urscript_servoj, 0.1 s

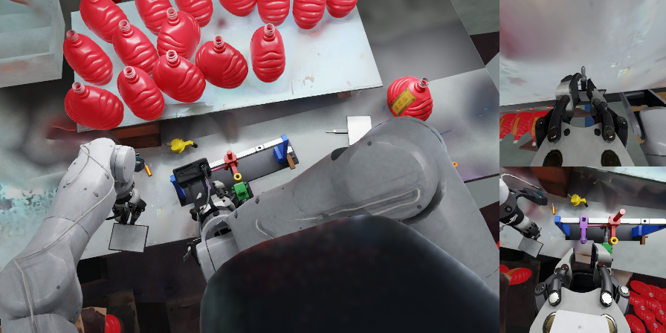R joints 30 -102 -43 -104 112 42 -47, 401 63 186, 67 7 -74, 12 -99 1, 30. L joints 14 -69 13 -41 -3 -1 -74, 443 275 14, -25 10 -96, -36 -93 0, 9. Camera 163 35 1042, 31 -8 -95, -26 -97 0
servoj([0.5218, -1.7876, -0.7531, -1.8121, 1.9534, 0.7348, -0.8159]) # right
rq_move(193) # right
servoj([0.2505, -1.2115, 0.2354, -0.7112, -0.0592, -0.0107, -1.2852]) # left
rq_move(235) # left

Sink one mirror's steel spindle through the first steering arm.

rq_move(191) # right
servoj([0.2280, -1.1654, 0.2294, -0.8029, -0.0646, 0.0551, -1.2922]) # left
rq_move(255) # left
